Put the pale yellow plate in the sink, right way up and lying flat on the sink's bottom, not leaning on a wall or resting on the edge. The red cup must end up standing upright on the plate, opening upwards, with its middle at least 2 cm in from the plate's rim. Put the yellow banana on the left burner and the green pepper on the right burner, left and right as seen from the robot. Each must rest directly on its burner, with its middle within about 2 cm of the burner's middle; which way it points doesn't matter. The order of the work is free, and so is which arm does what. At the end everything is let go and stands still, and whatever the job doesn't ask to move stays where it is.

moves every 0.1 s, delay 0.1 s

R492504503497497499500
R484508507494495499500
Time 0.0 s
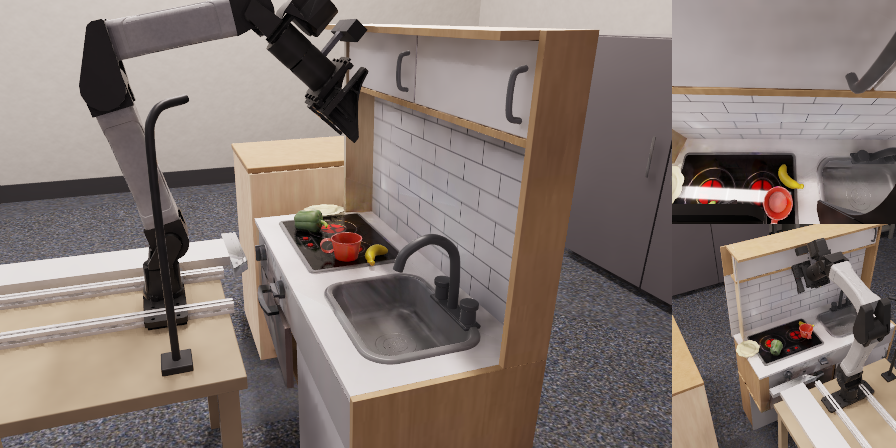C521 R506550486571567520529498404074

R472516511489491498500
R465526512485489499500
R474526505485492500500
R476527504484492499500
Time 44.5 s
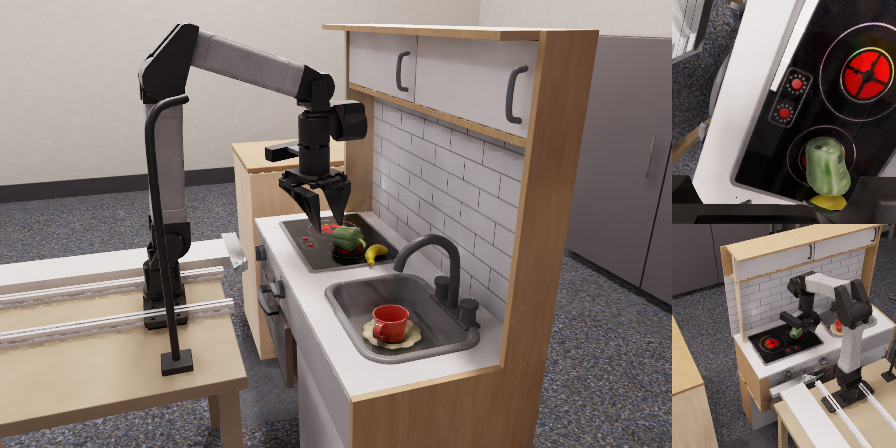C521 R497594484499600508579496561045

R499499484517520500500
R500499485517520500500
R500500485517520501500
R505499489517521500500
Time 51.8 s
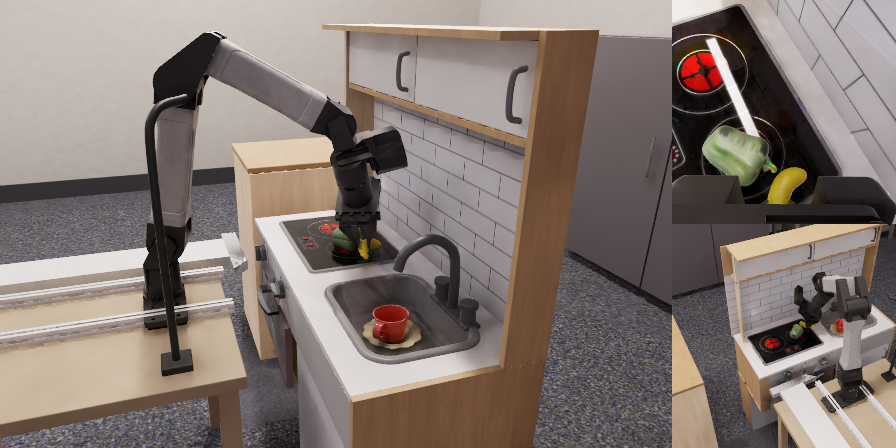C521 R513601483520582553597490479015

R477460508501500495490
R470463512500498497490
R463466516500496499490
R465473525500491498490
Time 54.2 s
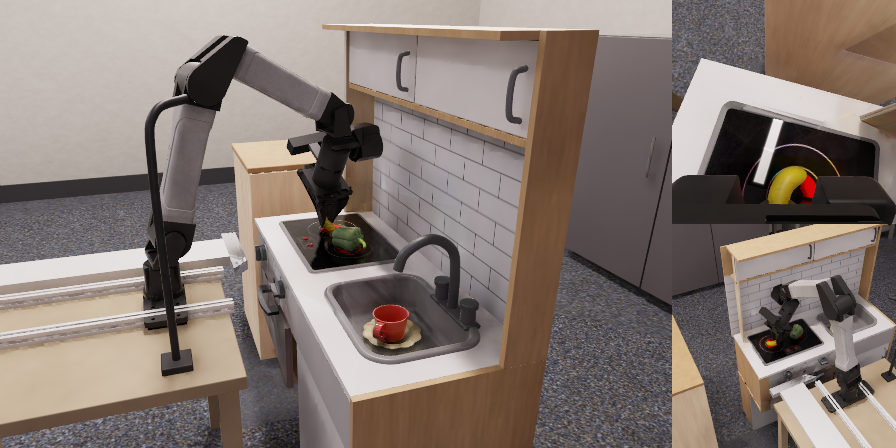C521 R494605520477582552586491551015

R507501507503496497490
R505503506502497497490
R506500506503497497490
R505500505502498497490
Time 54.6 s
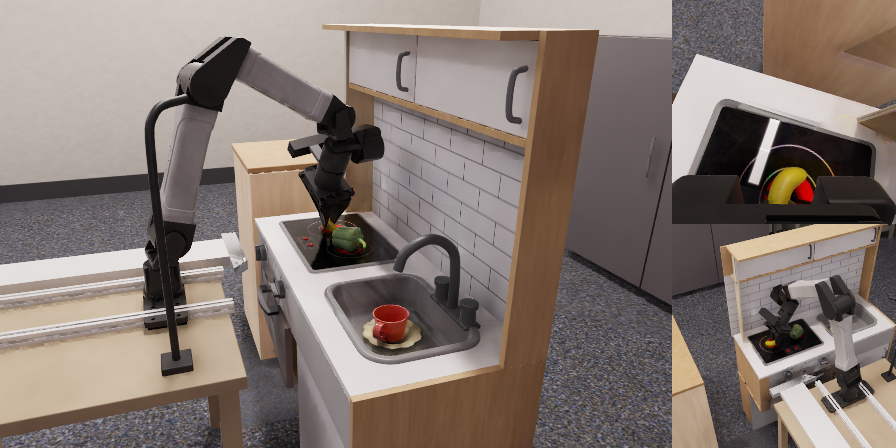C521 R496606521478582553585489552015

R503500504502498498490
R503500503
R501500502
R501500502
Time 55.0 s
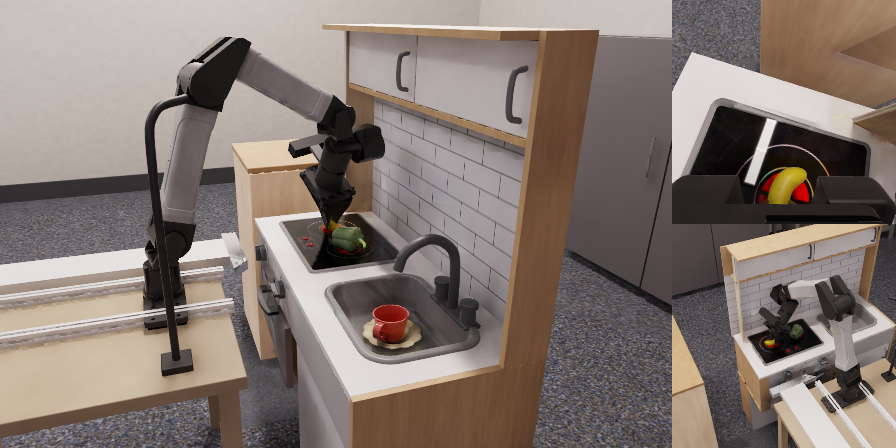C521 R496605521479582554584487552015

R501500503
R501500502
hold
hold
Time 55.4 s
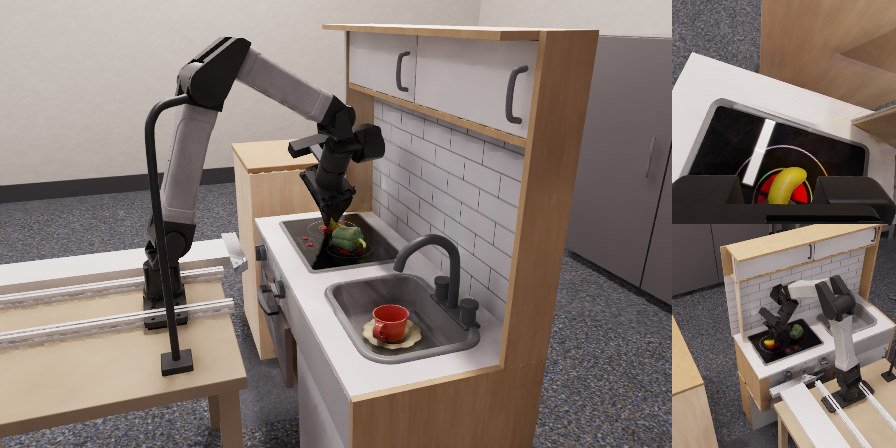C521 R497605522479581554584486553015

hold
hold
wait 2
R501500500500500500529
R500500500500500500529
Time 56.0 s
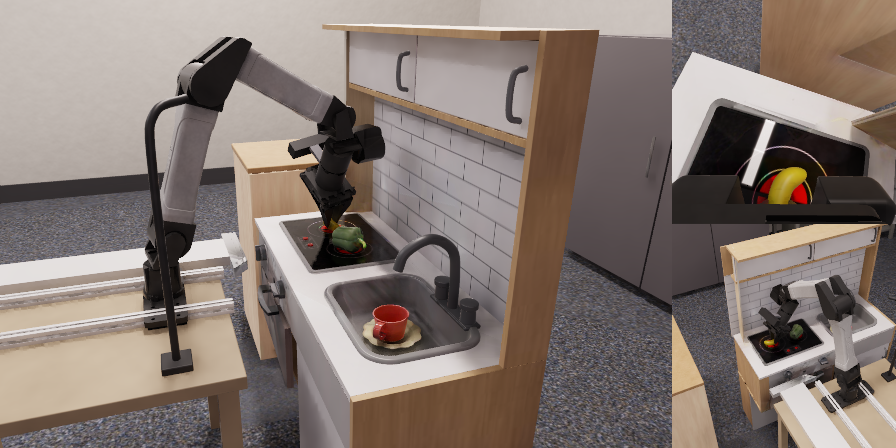C521 R497606522479581554583486553016

R501500500500500500526
hold
hold
hold
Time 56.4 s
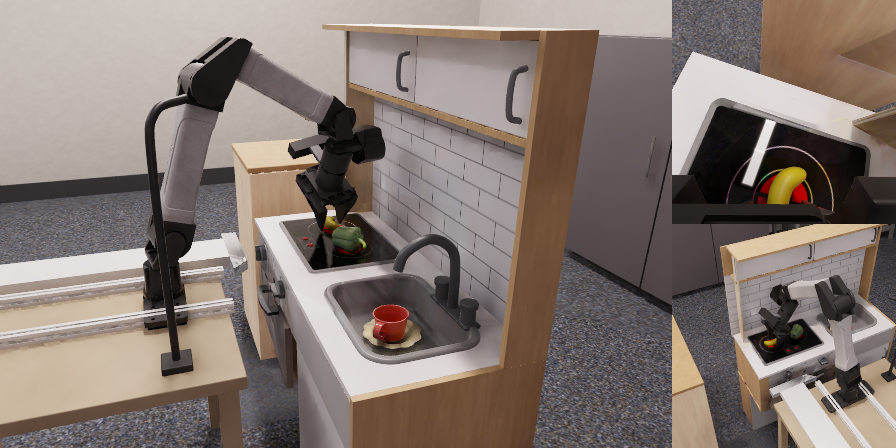C521 R497606522479581554583486554044

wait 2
R504488500501501498500
R508477500502501496500
R505467497502501496500
R502459495502501495500
R491457489502501496530
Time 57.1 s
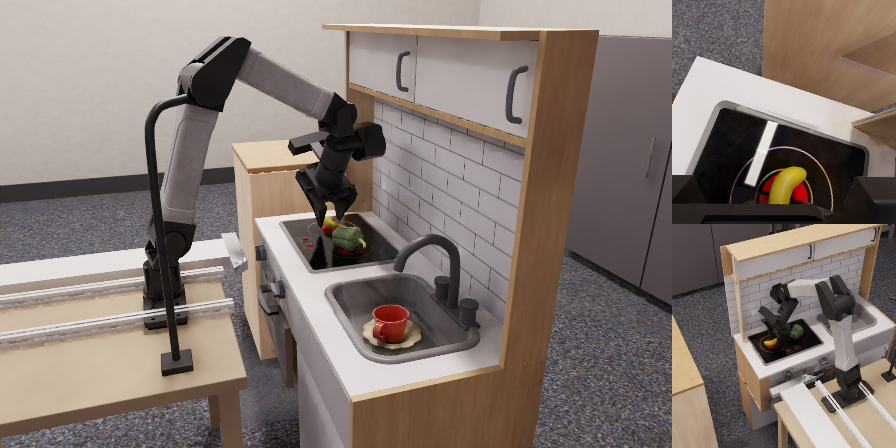C521 R496603522477581553583488554044

R485458485501501496530
R485465485501501497517
R481465484501501497500
R477465481
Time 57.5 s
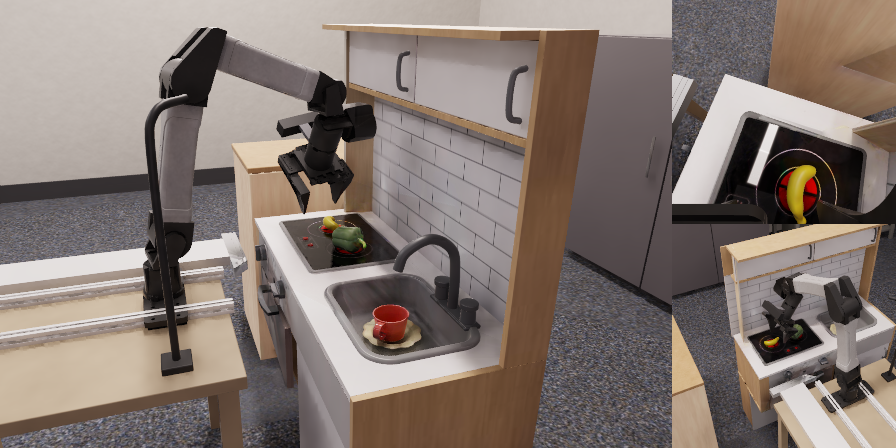C521 R490593518477581553583488554074

R480468484
R485475487501500497500
R492487491
R496493493
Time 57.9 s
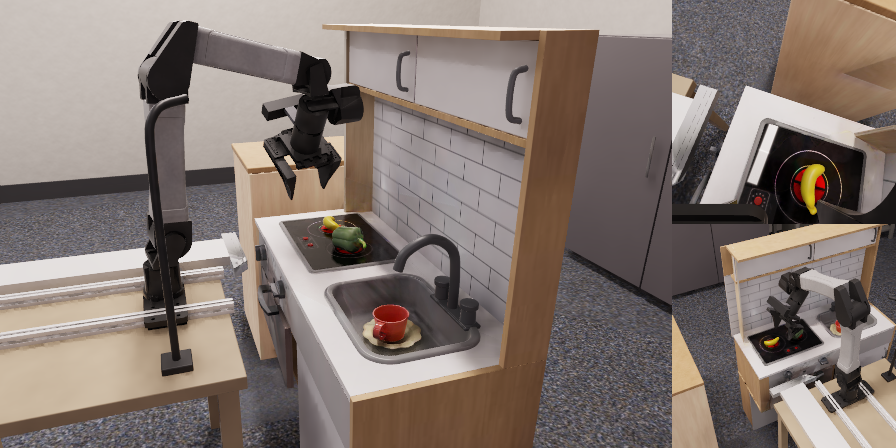C521 R485585515478581554583487554074

R498493495
R498494495
R497493495
R498494496
